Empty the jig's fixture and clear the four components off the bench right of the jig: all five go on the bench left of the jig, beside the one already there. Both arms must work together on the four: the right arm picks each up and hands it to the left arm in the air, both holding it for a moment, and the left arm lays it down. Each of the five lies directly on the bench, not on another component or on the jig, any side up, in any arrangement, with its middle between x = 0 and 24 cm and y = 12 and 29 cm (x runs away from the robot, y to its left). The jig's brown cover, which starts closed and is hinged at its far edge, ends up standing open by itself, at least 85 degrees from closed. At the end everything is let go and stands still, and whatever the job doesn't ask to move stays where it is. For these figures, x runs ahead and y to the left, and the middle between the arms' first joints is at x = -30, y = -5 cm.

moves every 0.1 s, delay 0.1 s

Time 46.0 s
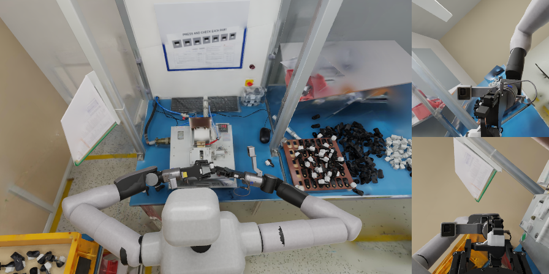C556 R497731362404477515491578562058e614715298 L500733365599493515516563424035e370713311

R521505497 L472503496500501503490
R535514501501500493500 L453508502503501512490
R545521505502500486500 L442510507507501521490
R548528516503500478500 L435510518509500525490
R545533523503500473500 L436511523510500527490e493494472
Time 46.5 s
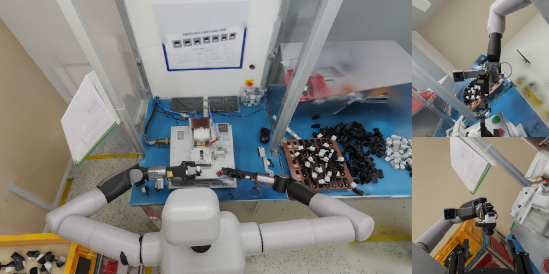C556 R514739363401494513503577563058e614702297 L478738365598518510495570429035e365708300

R543528529505501472500 L438514528510501529490e497496487
R542526531505501472500 L440515529509502529490
R543523532505501472500e496483503 L443519532508503531490
R545521532505502472500e495484504 L445521534507504533490
R546522529504503471500 L450525536504505534490
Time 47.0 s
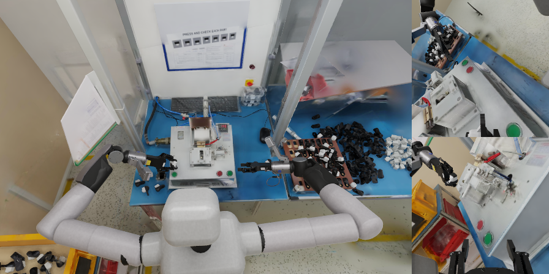C556 R536754376410542514540562568058e612691296 L448748378575565510452565441035e366703300

R547521528504504472500 L454528537502506534490
R548518527504505473500 L461535537499506535490
R549518526504505473500 L466540536496506535490
R550518524504505473500e500500501 L475548533493506533490
R550518522504506474500e502507501 L482554531492505531490
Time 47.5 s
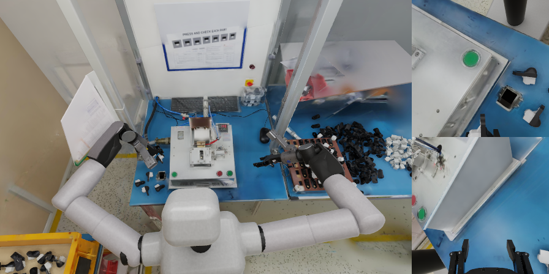C556 R561765388444580524569529566058e610685299 L429766396525597503418523448035e377697320

R544518523505507477500 L490559518493504522490
R541521521505506478500 L497558509495502514490
R525525513502504485500e503516508 L497543502497501507490e518503516
R511525508500502491500e505522508 L499527499e511495508
R500515504 L495510500
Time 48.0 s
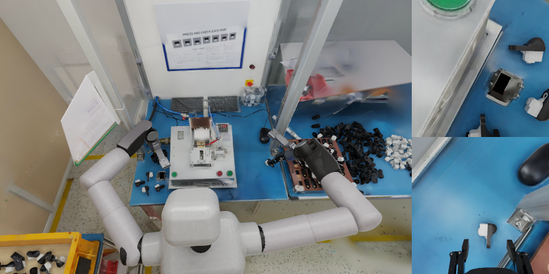C556 R578776397475591532580500560058e611688301 L427789402503600496413500451035e391699335

R499506501 L497503500
hold
hold
hold
R501499501
